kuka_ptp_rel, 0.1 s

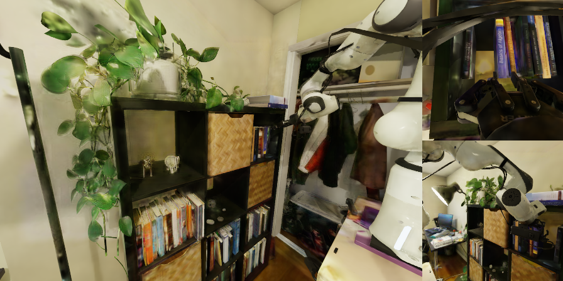R joints -38 -1 6 -133 107 149 -125, 571 -285 -137, 88 3 -48, -2 100 3, 38. Camera 66 683 -46, 77 -61 -19, -61 -79 2

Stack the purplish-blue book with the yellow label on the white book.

PTP_REL {A1 0.19, A2 0.89, A3 0.15, A4 0.54, A5 -0.04, A6 0.33, A7 -0.13}
GRIP(38.2)
